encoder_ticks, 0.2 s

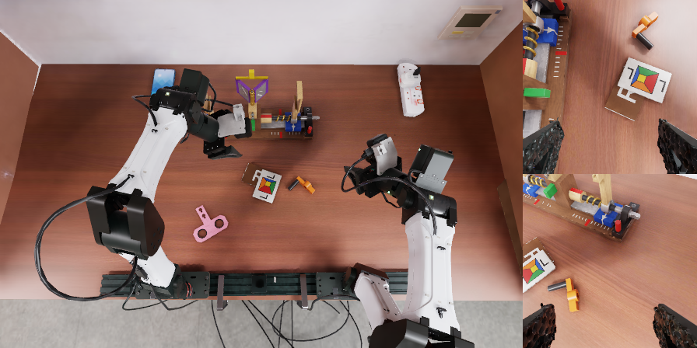R joints -18 65 49 -40 -37 -35, 296 -241 206, 62 42 -66, 50 -86 -8, 62. L joints -13 108 94 -67 35 72, 362 71 188, 2 -59 -80, -100 -4 1, 64. Camera 38 5 903, 31 0 -95, 0 -100 0
1838,2784,2609,1594,1630,1650,62,1901,3278,3123,1291,2448,2870,64

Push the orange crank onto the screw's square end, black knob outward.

1829,2779,2609,1592,1608,1639,62,1832,3356,3215,1256,2407,2912,65
